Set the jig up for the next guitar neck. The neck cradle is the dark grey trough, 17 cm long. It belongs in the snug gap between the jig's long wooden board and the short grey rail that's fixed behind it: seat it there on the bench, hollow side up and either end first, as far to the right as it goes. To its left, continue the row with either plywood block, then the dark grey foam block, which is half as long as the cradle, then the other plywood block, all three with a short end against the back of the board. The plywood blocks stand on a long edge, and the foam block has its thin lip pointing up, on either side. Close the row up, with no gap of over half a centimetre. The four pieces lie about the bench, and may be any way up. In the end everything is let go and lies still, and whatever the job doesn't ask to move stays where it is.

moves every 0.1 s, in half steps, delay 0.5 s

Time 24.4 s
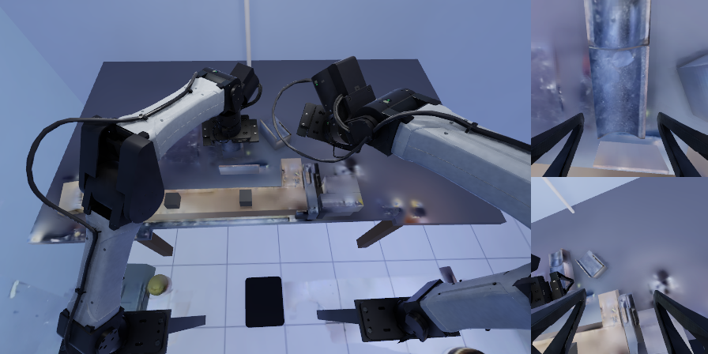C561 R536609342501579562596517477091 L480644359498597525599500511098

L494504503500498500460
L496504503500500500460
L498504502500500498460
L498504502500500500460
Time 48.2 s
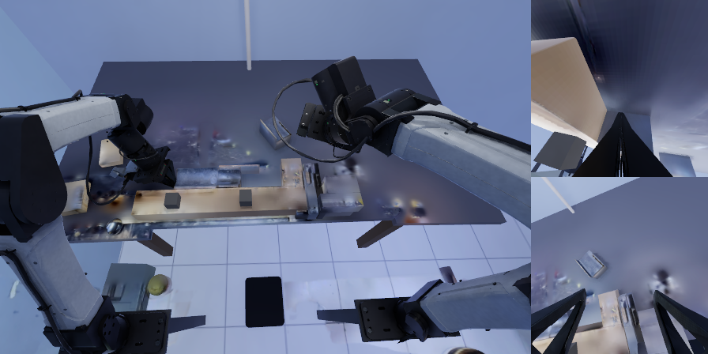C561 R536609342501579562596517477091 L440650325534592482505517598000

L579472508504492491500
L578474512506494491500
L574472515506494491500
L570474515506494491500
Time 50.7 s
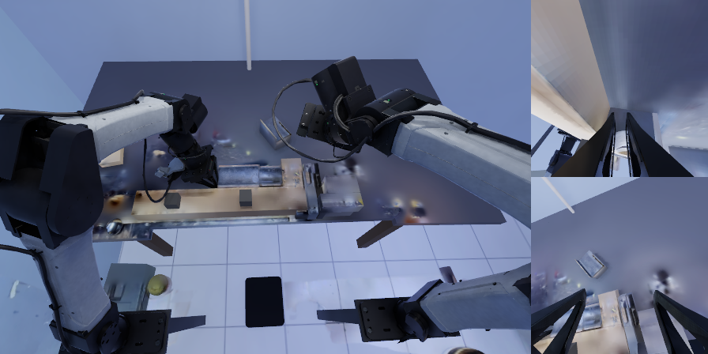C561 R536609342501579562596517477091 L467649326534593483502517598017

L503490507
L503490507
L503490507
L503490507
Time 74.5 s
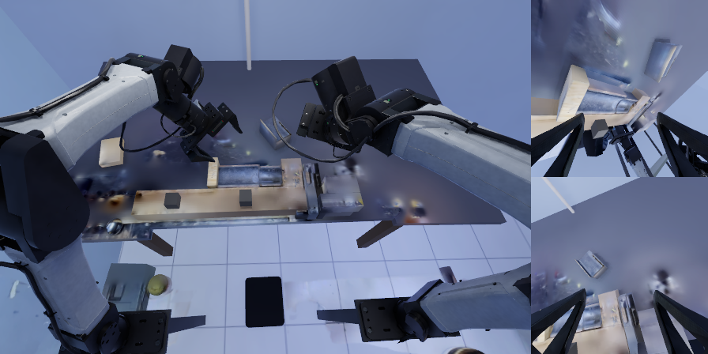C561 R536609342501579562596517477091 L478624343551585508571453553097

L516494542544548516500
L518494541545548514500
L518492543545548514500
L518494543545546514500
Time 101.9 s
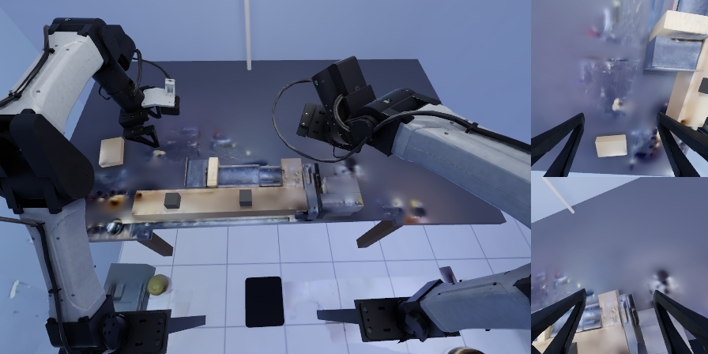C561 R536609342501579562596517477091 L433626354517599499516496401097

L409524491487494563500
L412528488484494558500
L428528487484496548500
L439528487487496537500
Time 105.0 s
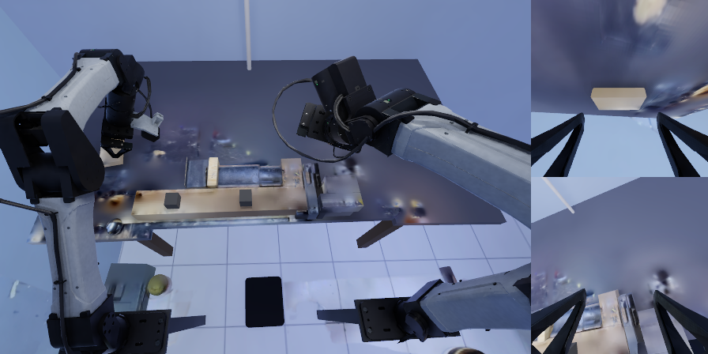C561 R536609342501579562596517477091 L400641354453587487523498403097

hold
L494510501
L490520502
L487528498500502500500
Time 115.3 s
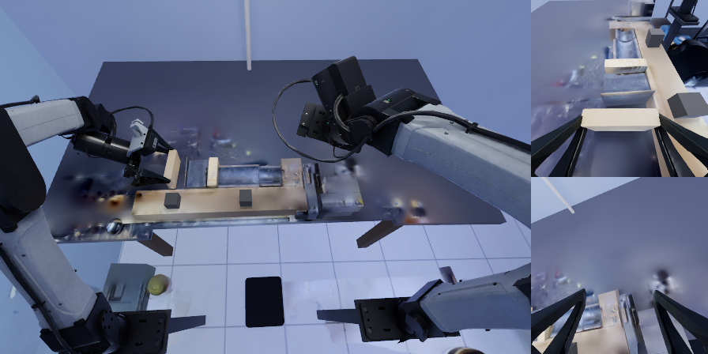C561 R536609342501579562596517477091 L442635332582557498499498400088

L502492502
L502494502
L502494502
L502494502
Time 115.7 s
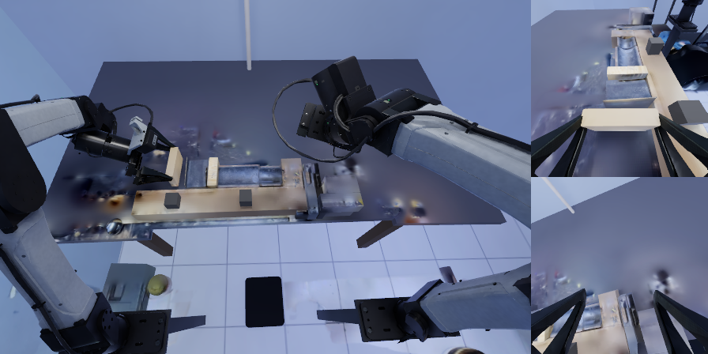C561 R536609342501579562596517477091 L444633333585553499500499400088

L502494502
L507504495497498496490
L512516490
L517524485495498497490
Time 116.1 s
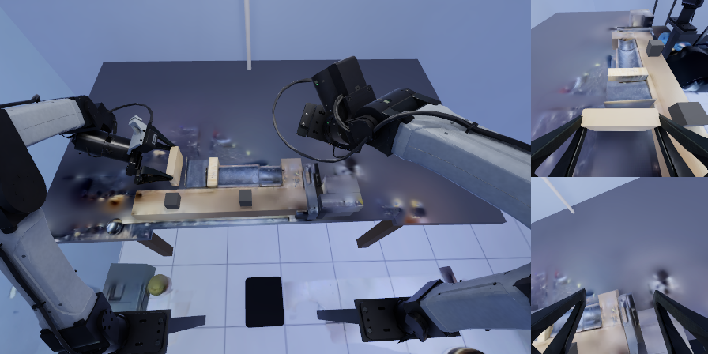C561 R536609342501579562596517477091 L444632333585552499500499400088

L520526486495498497490
L522518490
L523510492
L523504492
L524504489
L524506487
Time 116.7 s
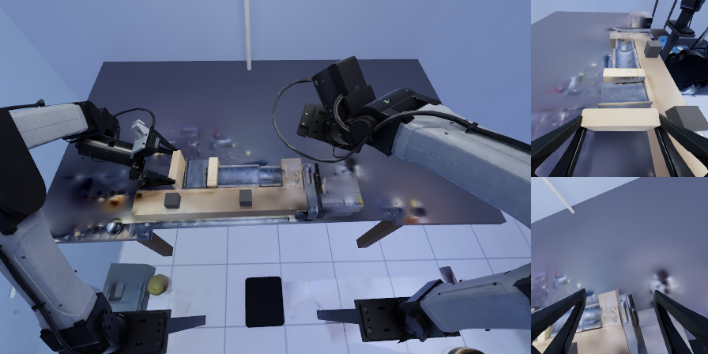C561 R536609342501579562596517477091 L446634331586551498501496400088

L523508483
L519512484494500499490
L519514484491502498490
L520518486491502498490
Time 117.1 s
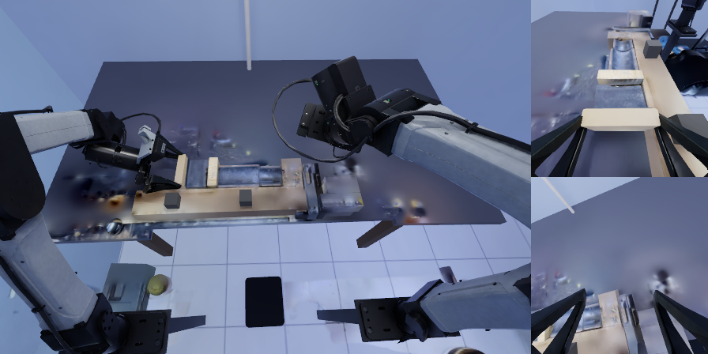C561 R536609342501579562596517477091 L450636329586551500501497400088

L519522484489502498490
L520526486491502498490
L520528486491504498490
L520528486491504498490
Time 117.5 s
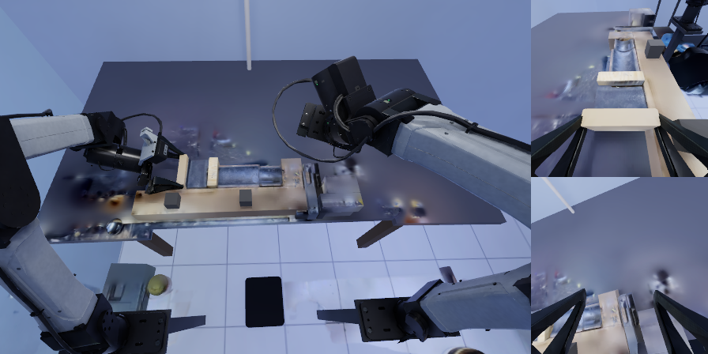C561 R536609342501579562596517477091 L450636329586552503503500400088

L519526484491504498490
L514522489493506497514
L509518494495506497510
L506516497497506496509
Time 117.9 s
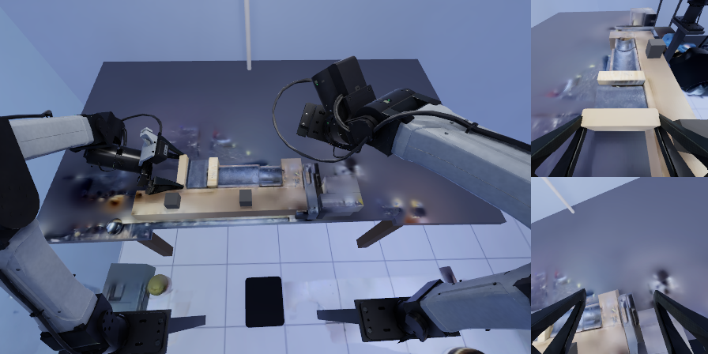C561 R536609342501579562596517477091 L450636329585552503504500400088

L494514503500504498500
L491518506
L493520503
L482504503
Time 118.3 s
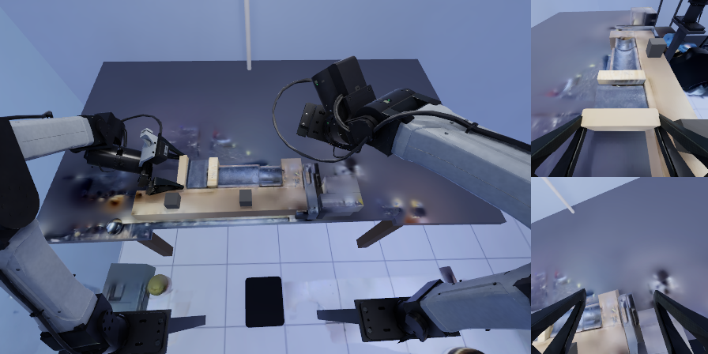C561 R536609342501579562596517477091 L451636329586551503504500400092

L472488501
L460466503
L455452498
L452432493494500503500
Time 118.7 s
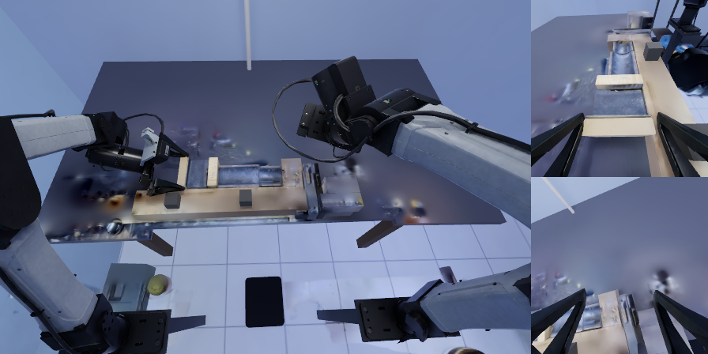C561 R536609342501579562596517477091 L452635328586550502502501400097

L451418487494500503500
L454432484495502505500
L458448481495502505500
L472480479493504505500
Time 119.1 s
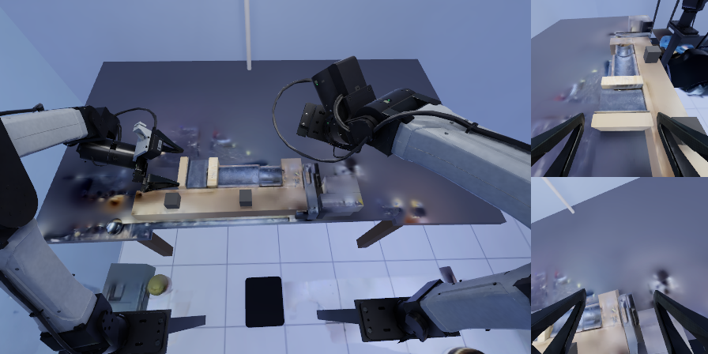C561 R536609342501579562596517477091 L448630330587550503502502400097

L482500481491504506500
L489508486493506507500
L490510492497504507500
L489512494499504506500
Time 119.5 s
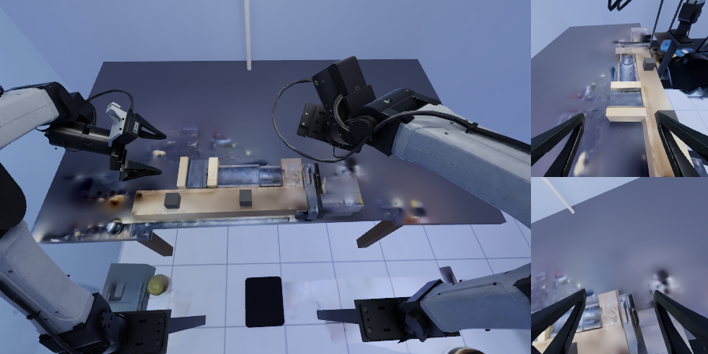C561 R536609342501579562596517477091 L441618331587549506505503400097

L489512496499504506500
L489512496497504507500
L489512496497504507500
L489512496497504507500
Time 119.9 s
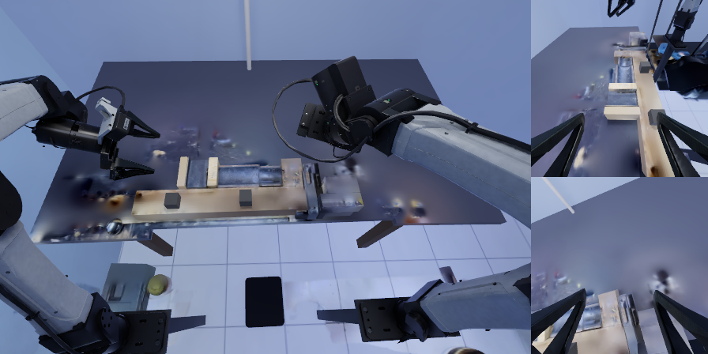C561 R536609342501579562596517477091 L440615329587549504505500400097

L487514498499504508500
L487514498499504508500
L487514498499502508500
L487514498499502506500
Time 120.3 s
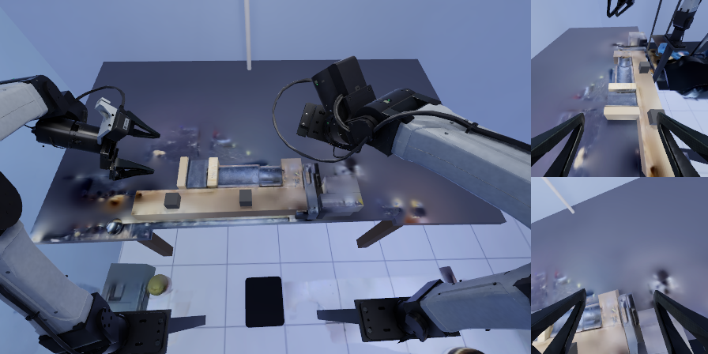C561 R536609342501579562596517477091 L440615329587549504504500400097

L487514498499502506500
L487514498497502507500
L487514498499502506500
L487514498499502506500
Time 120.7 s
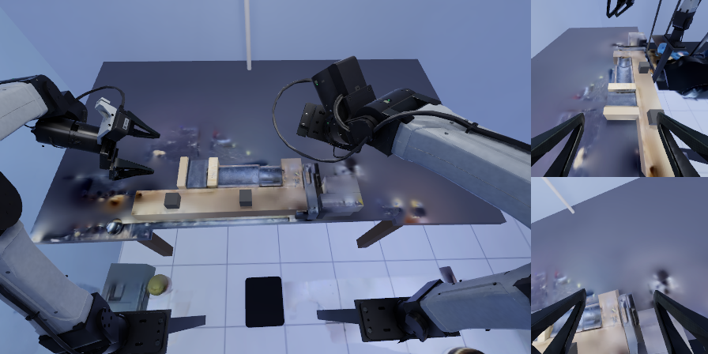C561 R536609342501579562596517477091 L440615329587549504504500400097

L487514498497502507500
L487514498499502506500
L487514498499502508500
L487514498499502506500
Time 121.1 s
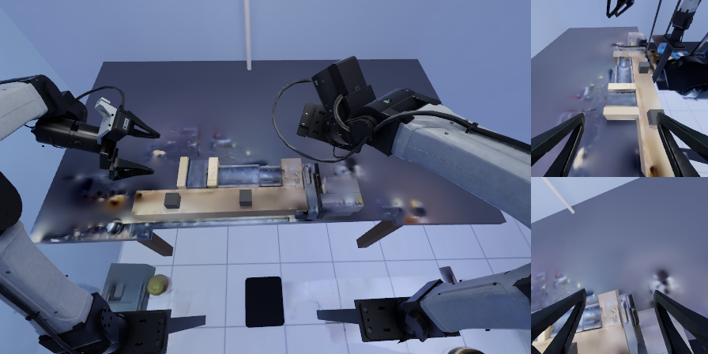C561 R536609342501579562596517477091 L440615329587549504504500400097

L489514498497502507500
L487514498499502506500
L487514498499502506500
L487514498497502507500
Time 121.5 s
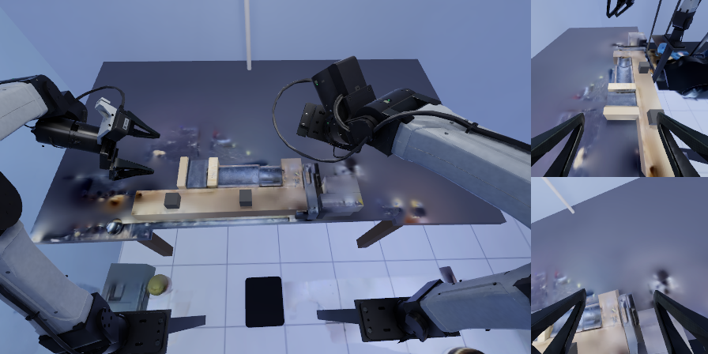C561 R536609342501579562596517477091 L440615329587549504504500400097

L487514498497502507500
L489514498499502506500
L487514498499502506500
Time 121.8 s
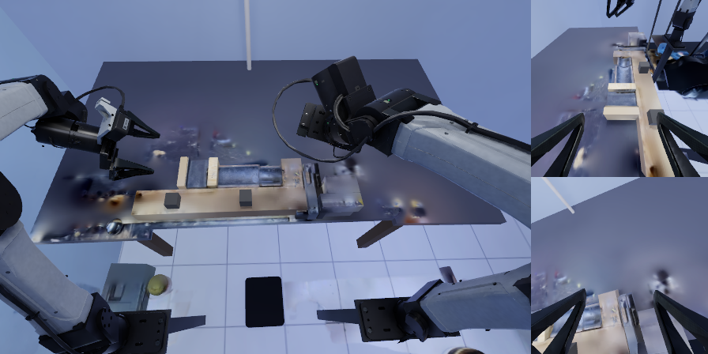C561 R536609342501579562596517477091 L440615329587549504504500400097

L487514498497502507500
L487514498499502506500
L489514498499502506500
L489514498497502507500
L487514498497502507500
L487514498499502508500
L487514498499502506500
done
